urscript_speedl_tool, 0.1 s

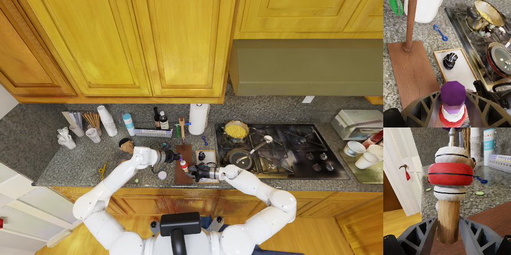R -42 1003 527, -94 26 22, 27 21 94, 23. L -87 888 564, 59 68 44, 80 -43 -42, 25. Camera 1111, -1 74 68, 100 1 0

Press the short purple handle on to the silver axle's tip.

speedl(in_tool([0.000, 0.000, 0.000, 0.00, 0.00, 0.00]), a=5) # right
rq_move(255) # right
speedl(in_tool([-0.010, 0.001, 0.013, 0.02, -0.03, 0.01]), a=5) # left
rq_move(255) # left
